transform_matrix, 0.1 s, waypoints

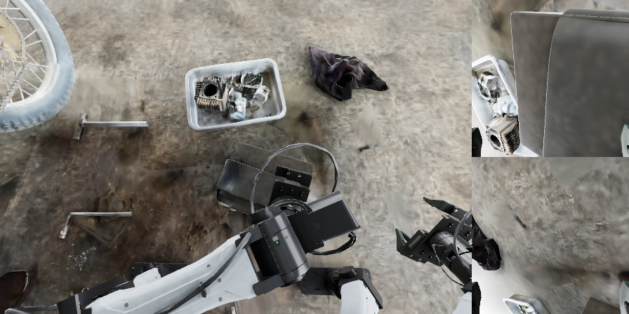R 174 -401 181, 58 -10 -81, -72 41 -56, 97. L 229 -85 233, 52 -15 -84, -82 20 -54, 97. Camera 157 3 726, 30 5 -95, 1 -100 -5
right matrix: -0.387 -0.718 0.579 0.174 -0.907 0.410 -0.097 -0.401 -0.168 -0.562 -0.810 0.181; gripper: 0.097
left matrix: -0.253 -0.816 0.519 0.229 -0.967 0.204 -0.151 -0.085 0.017 -0.541 -0.841 0.233; gripper: 0.097

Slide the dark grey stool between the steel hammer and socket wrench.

right matrix: -0.381 -0.722 0.578 0.174 -0.915 0.385 -0.123 -0.405 -0.134 -0.575 -0.807 0.189; gripper: 0.098
left matrix: -0.271 -0.771 0.576 0.219 -0.963 0.214 -0.167 -0.129 0.006 -0.600 -0.800 0.237; gripper: 0.098
